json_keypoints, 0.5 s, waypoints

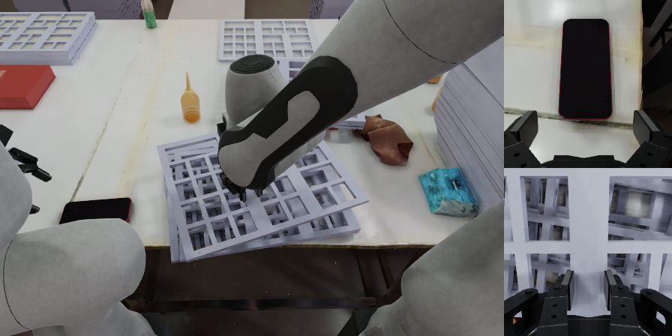R 289 16 120, 1 0 -100, 33 -94 0, 27. L 304 500 106, 5 -50 -87, -100 -9 0, 85. Camera -161 28 714, 66 -2 -75, -2 -100 1
{"right": {"points": [288.6, 15.5, 240.2, 281.6, 37.7, 120.2, 297.2, -6.2, 120.2]}, "left": {"points": [298.9, 559.3, 210.5, 252.2, 495.0, 106.4, 356.8, 504.5, 106.5]}}

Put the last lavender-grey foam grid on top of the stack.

{"right": {"points": [289.4, 15.2, 245.9, 284.6, 28.7, 125.9, 294.0, 2.2, 125.9]}, "left": {"points": [298.9, 559.2, 210.5, 252.3, 494.9, 106.3, 356.8, 504.5, 106.5]}}
